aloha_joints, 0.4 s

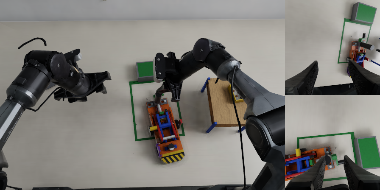R joints 19 112 -83 33 60 -87, 354 -63 137, 0 51 -86, 100 2 1, 37. L joints -18 94 -73 -16 67 -27, 301 141 198, 12 -27 -95, 23 -93 30, 60. Camera 3 3 850, 41 -1 -91, -2 -100 0
[-0.313, 1.635, -1.276, -0.287, 1.162, -0.480, 0.60, 0.340, 1.951, -1.442, 0.578, 1.053, -1.516, 0.37]

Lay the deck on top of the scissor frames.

[-0.128, 1.655, -1.270, -0.355, 1.139, -0.633, 0.65, 0.340, 1.951, -1.442, 0.578, 1.053, -1.516, 0.37]
